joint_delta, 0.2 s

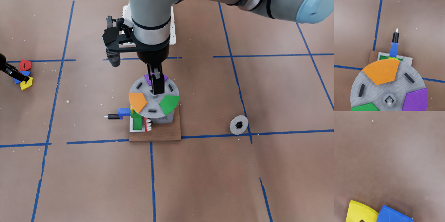R joints 44 -106 99 -46 133 97, 283 -558 16, -20 17 -96, -65 -76 0, 86. L joints -43 -156 -88 -63 -119 25, 527 5 302, 0 1 -100, -99 -13 0, 87. Camera 863 -5 804, -43 7 -90, 7 100 4

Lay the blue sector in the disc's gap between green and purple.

R504498504494503495501 L500500500500500500499
